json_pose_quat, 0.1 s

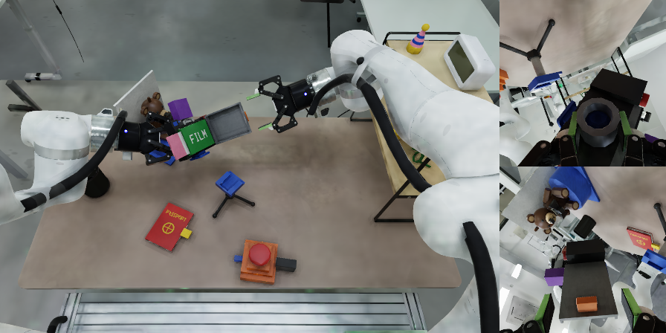R 575 -20 234, -19 92 -34, -67 -38 -64, 82. L 503 169 205, 20 -89 -40, 94 6 34, 47. Camera -2 3 879, 53 -2 -85, 0 -100 2
{"right": {"position": [0.575, -0.020, 0.234], "rotation": [0.498, -0.782, 0.248, 0.282], "gripper": 0.082}, "left": {"position": [0.503, 0.169, 0.205], "rotation": [0.484, 0.638, 0.542, -0.254], "gripper": 0.047}}

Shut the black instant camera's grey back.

{"right": {"position": [0.575, -0.021, 0.235], "rotation": [0.500, -0.781, 0.246, 0.282]}, "left": {"position": [0.507, 0.160, 0.206], "rotation": [0.491, 0.635, 0.538, -0.256], "gripper": 0.007}}
